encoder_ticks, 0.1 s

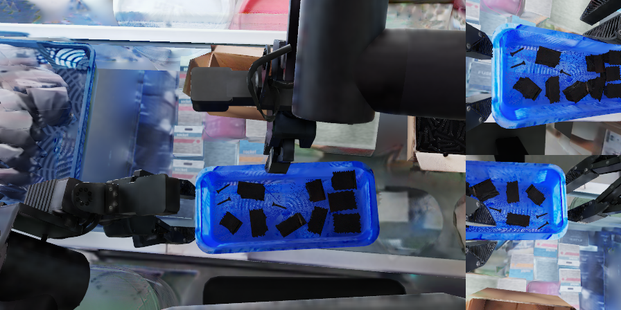R joints -70 -18 89 -101 -41 74 39, 313 41 77, -23 20 -95, 97 5 -22, 20. L joints 27 31 -4 -126 -33 20 -75, 235 169 25, 4 -49 -87, -100 -7 0, 47. Camera 152 -4 860, 21 13 -97, 3 -99 -13
1251,1842,3057,893,1584,2888,2486,20,2350,2404,2005,615,1670,2275,1191,47

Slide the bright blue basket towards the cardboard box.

1251,1844,3058,896,1582,2886,2486,20,2349,2402,2004,613,1670,2276,1190,46
